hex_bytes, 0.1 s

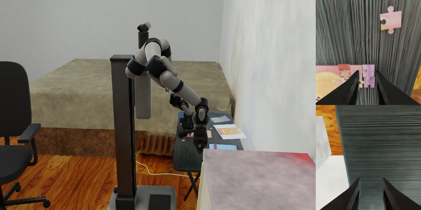R 213 741 1358, 1 100 0, 11 0 99, 28. L 184 805 1691, 0 100 0, -99 0 11, 22. Base. Camera 822, 0 34 94, 100 0 0

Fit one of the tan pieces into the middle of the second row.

800800800800800800B2E8037E67C8811803807C18800800800
